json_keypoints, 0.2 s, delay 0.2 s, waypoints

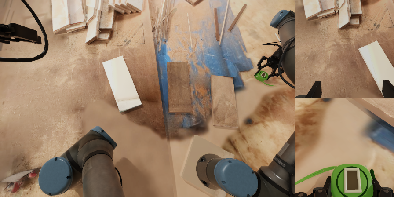R 513 -677 3, -55 43 -71, 63 78 -2, 58. L 374 358 433, 50 0 -87, -1 -100 0, 88. Camera 74 -1 761, 36 1 -93, 1 -100 0
{"right": {"points": [579.0, -728.9, 88.6, 488.2, -707.5, 3.6, 537.5, -646.8, 2.2]}, "left": {"points": [314.2, 358.4, 537.2, 373.6, 304.6, 432.9, 374.2, 412.2, 433.3]}}

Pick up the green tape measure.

{"right": {"points": [580.3, -728.5, 90.7, 502.4, -691.9, 5.0, 526.3, -662.5, 4.2]}}
